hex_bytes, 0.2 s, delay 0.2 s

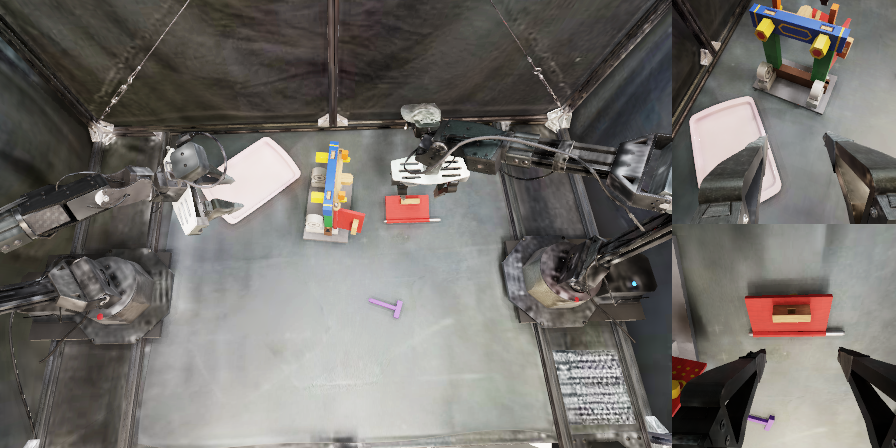R 192 768 361, 1 100 0, 100 -1 3, 61. L -187 666 313, 71 64 28, 37 1 -93, 50. Camera 869, 1 94 35, 100 -1 0

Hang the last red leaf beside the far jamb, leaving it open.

80E7F780B7FE8147FC01D800800800800800800309
